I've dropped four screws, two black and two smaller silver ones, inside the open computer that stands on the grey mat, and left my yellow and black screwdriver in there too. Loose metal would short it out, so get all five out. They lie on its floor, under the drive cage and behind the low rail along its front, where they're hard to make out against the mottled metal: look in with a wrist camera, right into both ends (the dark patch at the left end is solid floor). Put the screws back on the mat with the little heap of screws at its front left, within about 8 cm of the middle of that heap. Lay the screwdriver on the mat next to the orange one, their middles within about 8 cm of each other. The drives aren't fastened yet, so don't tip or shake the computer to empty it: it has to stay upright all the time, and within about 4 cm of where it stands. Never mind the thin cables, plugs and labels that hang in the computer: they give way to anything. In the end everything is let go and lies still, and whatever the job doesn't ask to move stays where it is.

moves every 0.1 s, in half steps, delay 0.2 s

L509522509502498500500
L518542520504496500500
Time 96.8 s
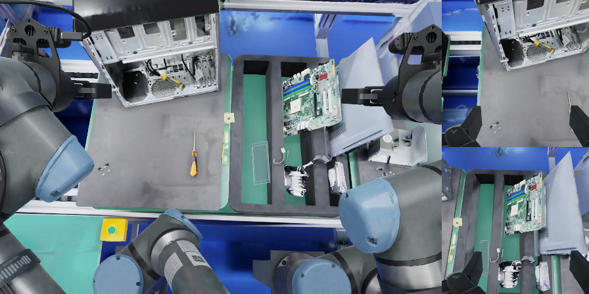C571 R570641324500587549600501500088 L426644329500588548600501497088

L532576535506494501500
L539590542508492501500
L548612551510492501500
L550618555512490499500
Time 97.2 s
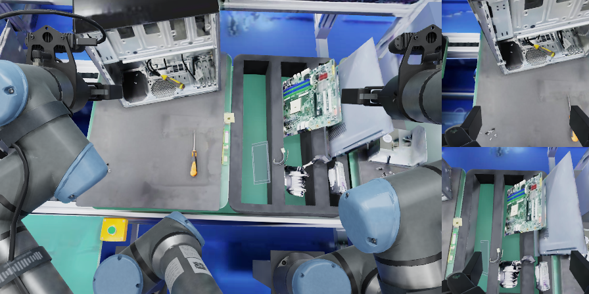C571 R570641324500587549600501500088 L432657335498586552600502501088

L552624557512490499500
L552624557510490499500
L552624557510490501500
L552624557510490501500
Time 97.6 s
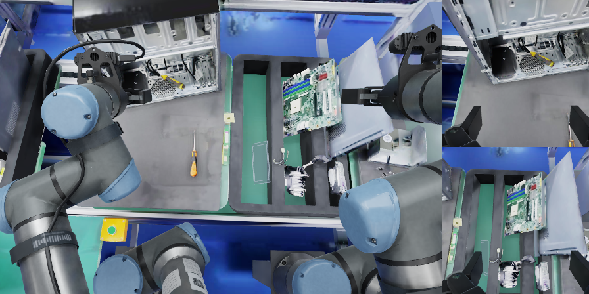C571 R570641324500587549600501500088 L440676344495582557600501507088

L552624555510490501500
L552624555510490501500
L550620553510490501500
L548616551510490501500
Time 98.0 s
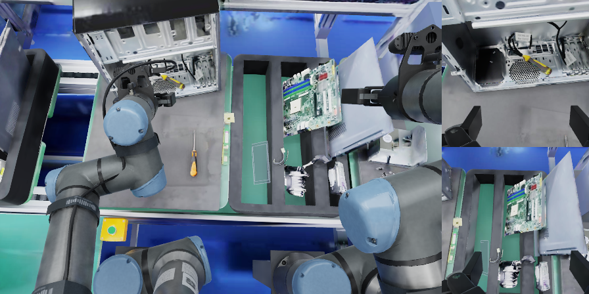C571 R570641324500587549600501500088 L451701356491577563599501514088

L539596542508492499500
L534580535506494499500
L520550522
L514534517504498502500
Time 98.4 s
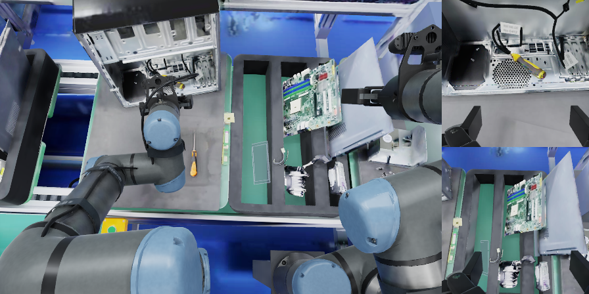C571 R570641324500587549600501500088 L458718363488574566598500518088

L505512508
L502506504
hold
hold
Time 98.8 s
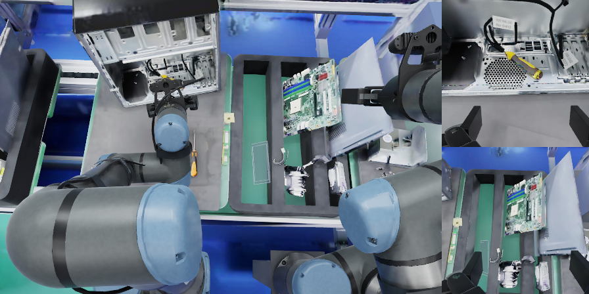C571 R570641324500587549600501500088 L459721365487573567598500519088

hold
L501510510502488502460
L504520520504474504460
L508534537509456507460
L509540545513446509469
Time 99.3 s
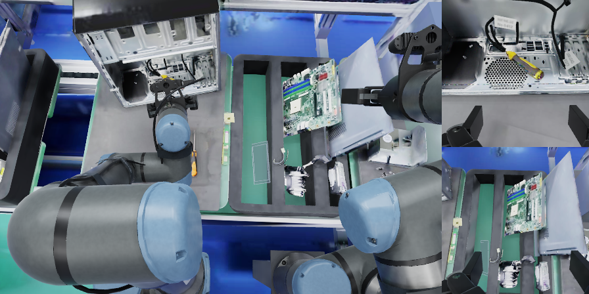C571 R570641324500587549600501500088 L459722366482572567597501525070

L512548553515436510484
L512552553515432510494
L514550551513434509500
L511548547513440509500
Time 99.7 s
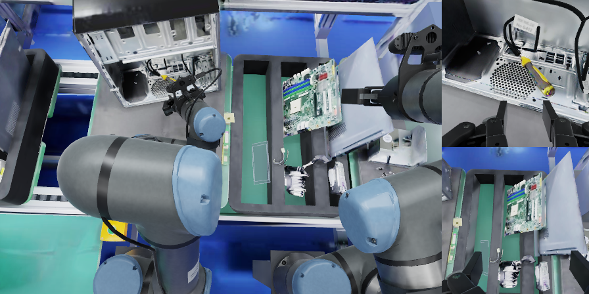C571 R570641324500587549600501500088 L461730375453565560580503559039

L510536537511452507500
L507530529509462507500
L506518517506476503500
L504514514504484504500
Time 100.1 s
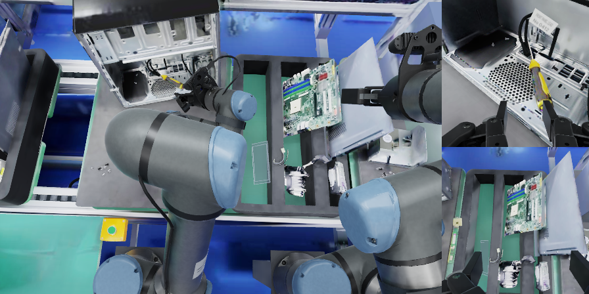C571 R570641324500587549600501500088 L462738382432558545555501583039

L503506506502492502500
L500504504
hold
hold
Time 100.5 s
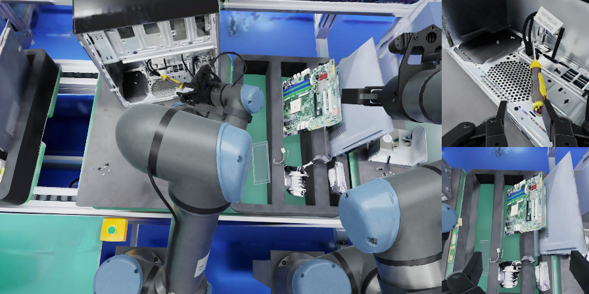C571 R570641324500587549600501500088 L463739383429557542551500586039

hold
L488502521502510504500
L474504541505518508500
L458512559505522510500
L452518562505522510500
